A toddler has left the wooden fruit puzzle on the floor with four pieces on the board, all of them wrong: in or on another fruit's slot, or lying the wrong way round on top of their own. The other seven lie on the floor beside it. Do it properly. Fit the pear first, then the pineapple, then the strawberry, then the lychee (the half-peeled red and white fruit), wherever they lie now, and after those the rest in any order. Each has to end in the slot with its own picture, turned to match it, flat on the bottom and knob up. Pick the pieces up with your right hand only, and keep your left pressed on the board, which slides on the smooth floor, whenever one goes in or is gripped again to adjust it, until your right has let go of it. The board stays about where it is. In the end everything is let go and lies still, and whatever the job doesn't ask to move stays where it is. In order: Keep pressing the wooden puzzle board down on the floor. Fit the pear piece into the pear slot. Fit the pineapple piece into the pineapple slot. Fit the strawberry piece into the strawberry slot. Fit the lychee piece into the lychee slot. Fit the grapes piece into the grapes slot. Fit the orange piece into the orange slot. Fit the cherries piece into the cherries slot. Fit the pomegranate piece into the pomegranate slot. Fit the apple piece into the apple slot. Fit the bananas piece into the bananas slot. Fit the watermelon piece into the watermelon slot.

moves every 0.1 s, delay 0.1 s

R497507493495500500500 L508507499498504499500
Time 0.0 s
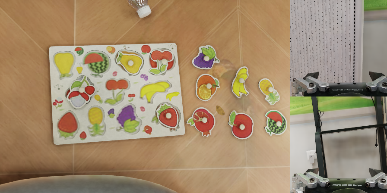C576 R579586305509500600599513491101e571587139 L385582306471505596596500529102e422588144

R493514486491499500500 L515515498495509499500
R486525471483498500500e525480476 L528529495490517499500e470484486
R482535460475497500500e531475473 L537540493487523499500
R475539453471495498500 L543548491485526501500
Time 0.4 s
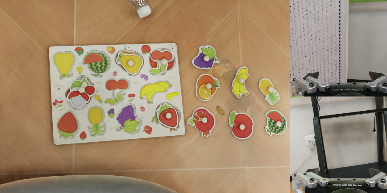C576 R577595297508520598599512489101e575583134 L395589306489514598599500511102e414585142

R476538452471495499500 L546552491484527502500
R475539452471495499500e520487493 L547552491484528503500
R477539453472496499500e561477512 L547552491484528504500
R475539453471494499500 L546551492485527506500
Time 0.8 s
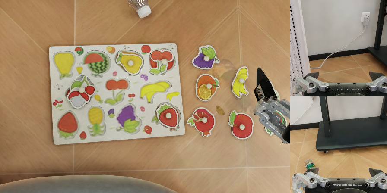C576 R567615275504563578599507490101e590574133 L417611302531538587594500466102e395576147

R475542452470492497500 L547551492486528508500
R478540454471492496500e574469569 L548552491487528509500
R479538457473492497500e551479569 L546551492487528510500
R485532466478493497500 L548551492488528511500
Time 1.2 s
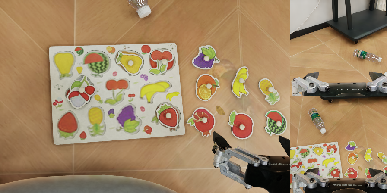C576 R558630256499588548600503495101e615565149 L434629298553555564576501436102e385571162

R488527473482495498500 L547549494490528512500
R491518483488497499500e510496533 L548549493491529513500
R497510493494498499500e511492526 L549548494493528513500
R501503498 L548546495495527514500
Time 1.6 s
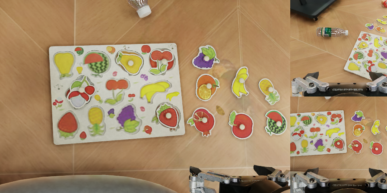C576 R553640246499596527600501501101e622562165 L453649295562572531544501410102e387572187

L547546493495527514500
Re510488515 L539538494497523512500
Re513484520 L531532496498518510500
L518521497498511507500
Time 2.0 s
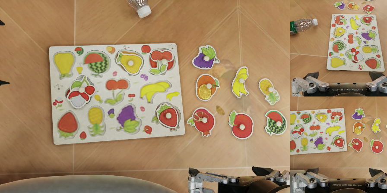C576 R553640246499597526600501501101e624559169 L470665292554584507511501401102e398575207

L511512498499506503500
Re507490513 L502506500500503502500
Re507490513 L500504499
hold
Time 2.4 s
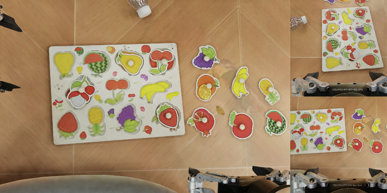C576 R553640246499597526600501501101e626557172 L474669292550586502502501400102e404575213

hold
hold
hold
hold
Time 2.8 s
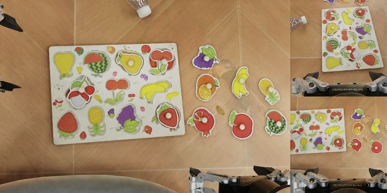C576 R554640246499597526600500501101e627556173 L474670292550587501502501400102e404575213

hold
hold
hold
R496505509500504500460 L508507494500500501460
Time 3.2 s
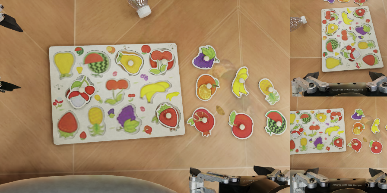C576 R554640246499597526600500501101e626557175 L474670292550587501502501400102e405575213

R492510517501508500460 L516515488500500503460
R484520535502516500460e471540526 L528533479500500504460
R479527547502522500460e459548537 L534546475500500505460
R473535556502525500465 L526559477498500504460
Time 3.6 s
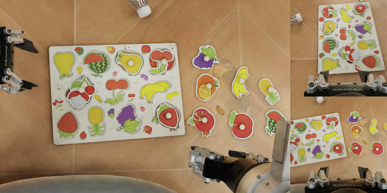C576 R550645255504596527599500484055e618567179 L481678288546589503502502400056e409578212

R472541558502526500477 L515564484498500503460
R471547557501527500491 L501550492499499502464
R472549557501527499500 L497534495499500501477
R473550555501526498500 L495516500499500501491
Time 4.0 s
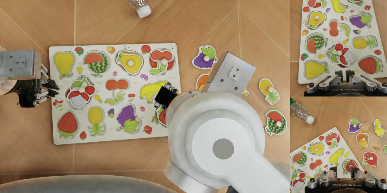C576 R540661278515595527586501449026e593585194 L488699283543590502502501400004e421583213

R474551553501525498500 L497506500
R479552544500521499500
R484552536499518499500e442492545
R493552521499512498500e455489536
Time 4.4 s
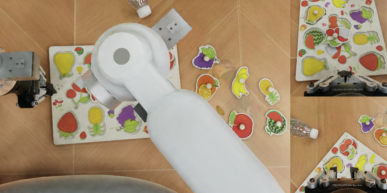C576 R530681298524594523565502424026e566590209 L487701283542591501502500400000e424583215

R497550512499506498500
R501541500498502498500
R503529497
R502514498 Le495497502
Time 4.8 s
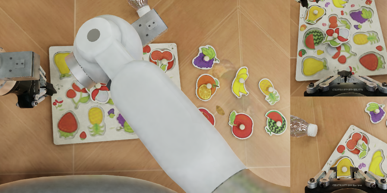C576 R528700304527594521559501419026e552586219 L487701283542591501502500400000e424583215

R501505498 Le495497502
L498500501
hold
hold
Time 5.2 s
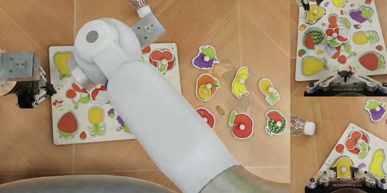C576 R529701303528594520559500419026e550586220 L487702282542591501501500400000e423582215

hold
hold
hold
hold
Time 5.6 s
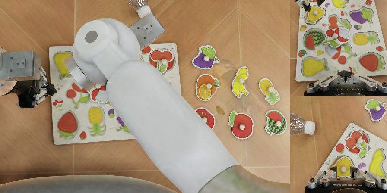C576 R529701303528594520559500419026e550586220 L487701283543591501502500400000e423582216

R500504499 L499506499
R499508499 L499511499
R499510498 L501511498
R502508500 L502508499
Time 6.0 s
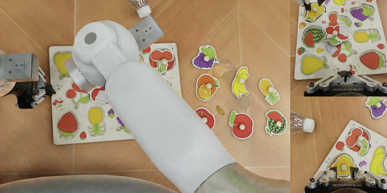C576 R528703302527594520558500419026e549585222 L486704282542591501502500400000e424582216

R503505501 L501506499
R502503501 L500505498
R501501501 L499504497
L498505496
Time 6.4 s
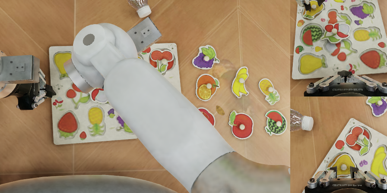C576 R528705303528594520559500419026e549583225 L486706282543590501502500400000e426582217

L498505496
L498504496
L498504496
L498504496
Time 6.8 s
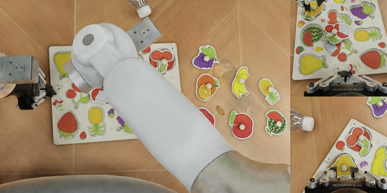C576 R528705303528594520559500419026e549582225 L487706282543590501502501400000e426582217

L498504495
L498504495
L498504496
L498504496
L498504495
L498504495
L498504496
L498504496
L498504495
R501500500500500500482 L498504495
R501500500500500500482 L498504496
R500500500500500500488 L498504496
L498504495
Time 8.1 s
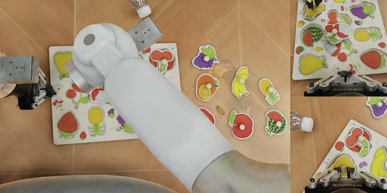C576 R529705303528594520559500419012e550583225 L487706282543590501502501400000e426582217

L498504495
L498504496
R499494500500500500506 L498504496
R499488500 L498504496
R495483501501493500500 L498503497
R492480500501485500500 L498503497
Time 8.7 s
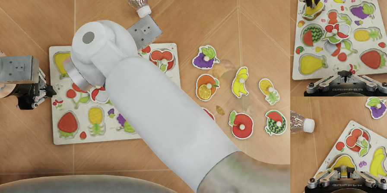C576 R528702303528594521560500420012e553583225 L487706282543590501502501400000e426582217

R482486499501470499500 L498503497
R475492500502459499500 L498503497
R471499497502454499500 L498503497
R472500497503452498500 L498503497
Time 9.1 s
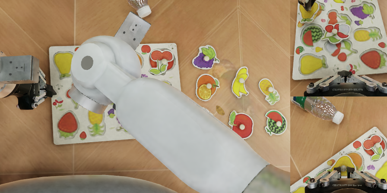C576 R519697303516593533589501454012e564583223 L487706282543590501502501400000e426582217

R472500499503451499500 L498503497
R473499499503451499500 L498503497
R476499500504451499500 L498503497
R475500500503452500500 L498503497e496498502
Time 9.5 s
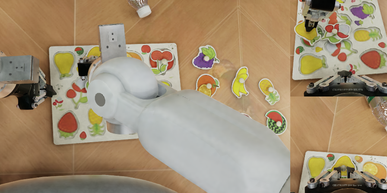C576 R506697302489591540597502523012e574578228 L487706282543590501502501400000e426582217

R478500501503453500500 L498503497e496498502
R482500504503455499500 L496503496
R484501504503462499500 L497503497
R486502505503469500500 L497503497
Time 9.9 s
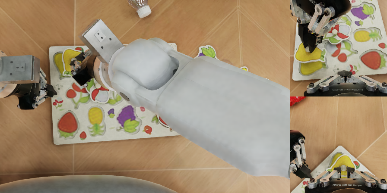C576 R494697301463589527562502579012e573569238 L487706283543590501502501400000e426582217

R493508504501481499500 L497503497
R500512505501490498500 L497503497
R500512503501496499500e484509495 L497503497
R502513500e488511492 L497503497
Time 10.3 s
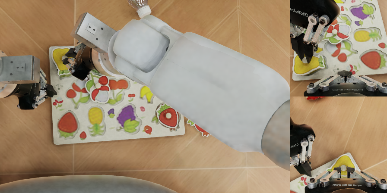C576 R491699302458589518540500592012e564567242 L487706283543590501501501400000e426582217

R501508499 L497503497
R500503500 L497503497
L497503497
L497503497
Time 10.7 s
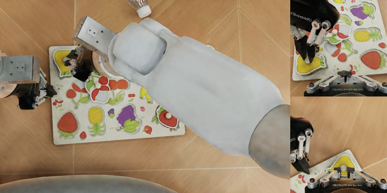C576 R491702302458589518540500592012e561569240 L487706283543590501501501400000e426582217

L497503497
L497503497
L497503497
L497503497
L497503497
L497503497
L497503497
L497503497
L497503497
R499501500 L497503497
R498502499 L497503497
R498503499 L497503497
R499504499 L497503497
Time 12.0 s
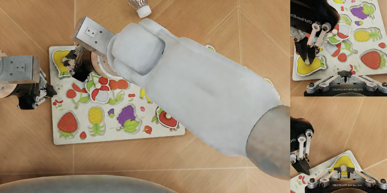C576 R490703301458589518540500592012e560570240 L487706283543590501501501400000e426582217

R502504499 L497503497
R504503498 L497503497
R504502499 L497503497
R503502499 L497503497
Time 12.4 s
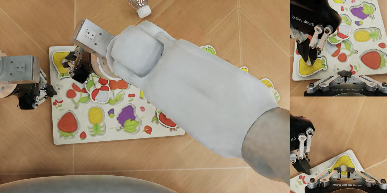C576 R490704301458589518540500592012e559570239 L487706283543590501501501400000e426582217

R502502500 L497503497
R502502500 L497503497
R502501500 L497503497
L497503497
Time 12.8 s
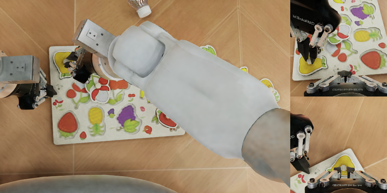C576 R491704301458589518540500592012e559571239 L487706283543590501501501400000e426582217

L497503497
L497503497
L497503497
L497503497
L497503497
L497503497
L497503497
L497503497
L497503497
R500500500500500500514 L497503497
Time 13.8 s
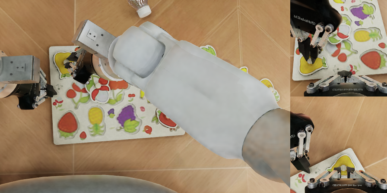C576 R491704301458589518540500592012e560571239 L487706283543590501501501400000e426582217

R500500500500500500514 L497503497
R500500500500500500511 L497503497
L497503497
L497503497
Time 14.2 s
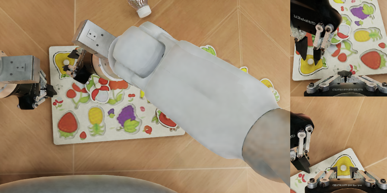C576 R491704301458589518540500592025e560571239 L487706283543590501501501400000e426582217

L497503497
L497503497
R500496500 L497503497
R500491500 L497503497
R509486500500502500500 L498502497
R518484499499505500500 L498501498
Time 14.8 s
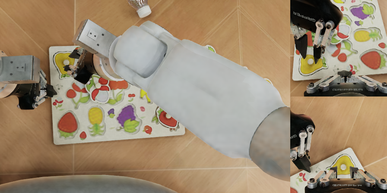C576 R492702301459589518540500592025e563569240 L487706283543590501501501400000e426582218

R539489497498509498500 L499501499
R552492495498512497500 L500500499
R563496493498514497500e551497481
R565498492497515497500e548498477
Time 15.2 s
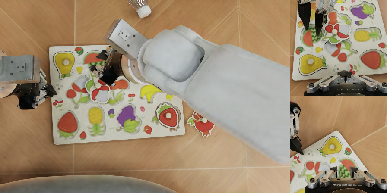C576 R509699300465591522552499585025e579566238 L487706282543590501502501400000e426582218

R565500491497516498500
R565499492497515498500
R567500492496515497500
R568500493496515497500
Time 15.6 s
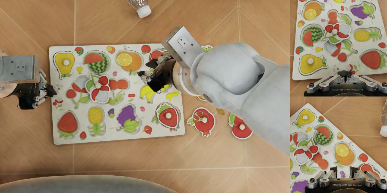C576 R536699297474593525569500572025e596564230 L487706282542591501502500400000e426581218

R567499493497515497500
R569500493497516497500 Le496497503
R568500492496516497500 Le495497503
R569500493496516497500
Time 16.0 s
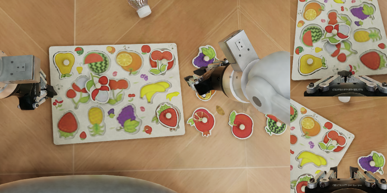C576 R563699294484596524583500555025e607560223 L487706282543590501502500400000e425581218

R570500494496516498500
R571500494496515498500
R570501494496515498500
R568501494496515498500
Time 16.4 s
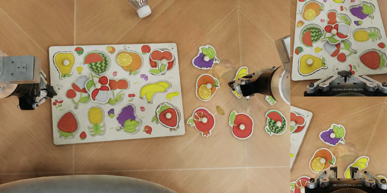C576 R590699292491597521593501537025e612558219 L487706282543591501501500400000e425581218

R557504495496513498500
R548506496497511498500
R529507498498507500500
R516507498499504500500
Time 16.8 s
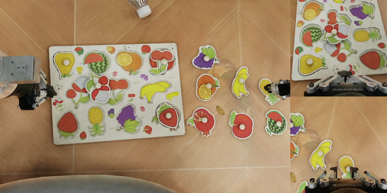C576 R611700290496598518598500521025e613557218 L487706282543590501502500400000e425581218

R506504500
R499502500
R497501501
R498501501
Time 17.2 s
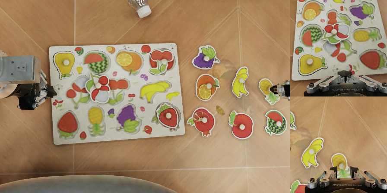C576 R614701290497599517598500519025e612559218 L487706282543590501502500400000e425581218

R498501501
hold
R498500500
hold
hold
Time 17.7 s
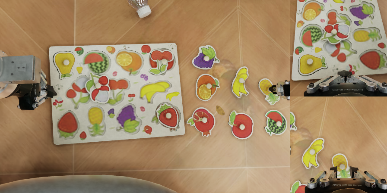C576 R614701290497598517598500519025e612559218 L487706282543590501502500400000e425581218

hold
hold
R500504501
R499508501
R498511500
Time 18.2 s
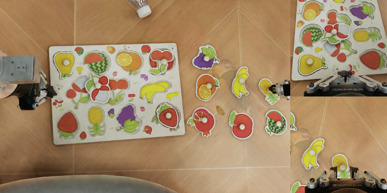C576 R614702290497598518598500518025e611559219 L487706282543590501502500400000e425581218

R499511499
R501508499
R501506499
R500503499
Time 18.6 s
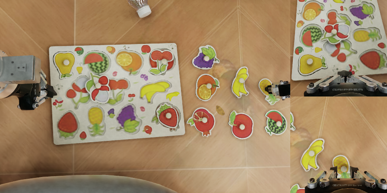C576 R614706290497598518598500518025e608562220 L487706282543590501502500400000e425581218

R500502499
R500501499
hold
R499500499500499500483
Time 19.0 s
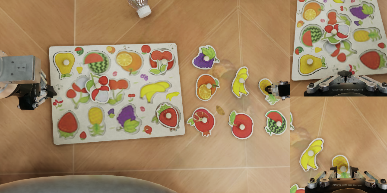C576 R614706290497598517598500518025e607562220 L487706282543590501502500400000e425581219

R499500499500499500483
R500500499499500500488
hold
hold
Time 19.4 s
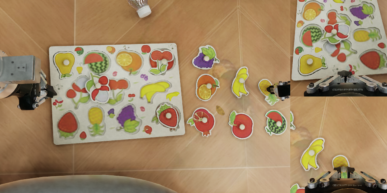C576 R613706290497599517598500518012e607562220 L487706282543590501502500400000e425581219

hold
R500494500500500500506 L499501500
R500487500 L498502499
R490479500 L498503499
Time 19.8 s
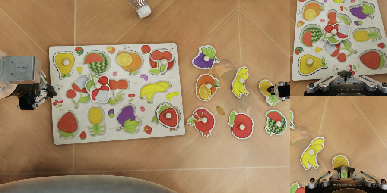C576 R614705289497599516598500519012e609561220 L487706282543590501501500400000e425581219

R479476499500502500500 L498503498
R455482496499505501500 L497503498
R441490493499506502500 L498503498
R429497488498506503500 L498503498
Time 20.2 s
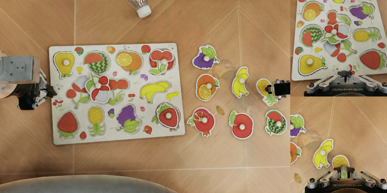C576 R601697288500599516599498512012e614558216 L487706282543590501501500400000e425581219

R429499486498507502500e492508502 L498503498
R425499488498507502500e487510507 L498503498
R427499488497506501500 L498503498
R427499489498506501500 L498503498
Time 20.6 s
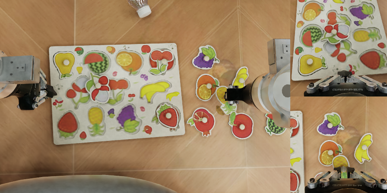C576 R579697282501599512600499501012e611561216 L487706282543590501501500400000e425581219

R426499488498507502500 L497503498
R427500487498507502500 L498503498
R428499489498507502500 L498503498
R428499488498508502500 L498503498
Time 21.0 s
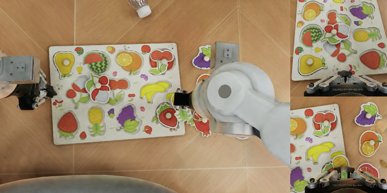C576 R552697277502600509600499491012e602569218 L487706282543590501501500400000e425581219

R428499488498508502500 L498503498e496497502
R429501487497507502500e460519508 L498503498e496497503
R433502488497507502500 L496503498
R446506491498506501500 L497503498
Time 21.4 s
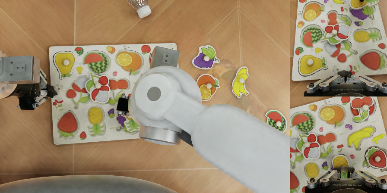C576 R525697272501600505598500480012e587577220 L487706282543590501502501400000e425580219

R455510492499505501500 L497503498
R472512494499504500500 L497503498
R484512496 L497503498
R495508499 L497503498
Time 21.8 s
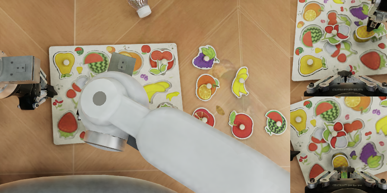C576 R509701269501600504597500474012e575582221 L487706282543590501501501400000e425580219

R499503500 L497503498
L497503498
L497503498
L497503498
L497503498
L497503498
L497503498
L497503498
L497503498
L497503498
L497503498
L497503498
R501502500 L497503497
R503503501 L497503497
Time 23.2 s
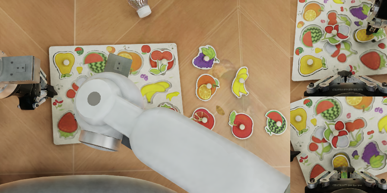C576 R509702269501600504596500474012e573582222 L487706282543590501501501400000e425580219

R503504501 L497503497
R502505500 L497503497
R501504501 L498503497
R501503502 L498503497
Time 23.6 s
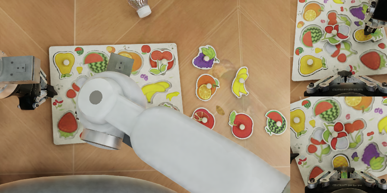C576 R509704270501600504596500473012e573582222 L487706282543590501501501400000e425580219

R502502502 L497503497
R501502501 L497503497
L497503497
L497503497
